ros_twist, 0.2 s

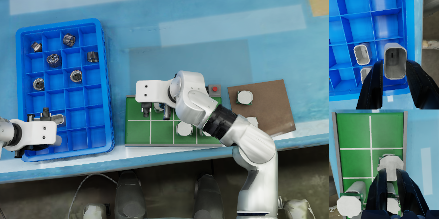R 325 24 96, 0 34 -94, 100 0 0, 13. L 226 304 114, 1 -25 -97, -100 -6 0, 27. Camera 159 -10 859, 19 4 -98, 2 -100 -3

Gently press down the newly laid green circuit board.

right_twist: {linear: {x: -0.004, y: -0.013, z: 0.049}, angular: {x: -0.01, y: -0.03, z: 0.01}}
right_gripper: {position: 0.049}
left_twist: {linear: {x: 0.005, y: -0.049, z: -0.001}, angular: {x: 0.00, y: 0.00, z: 0.00}}
left_gripper: {position: 0.018}
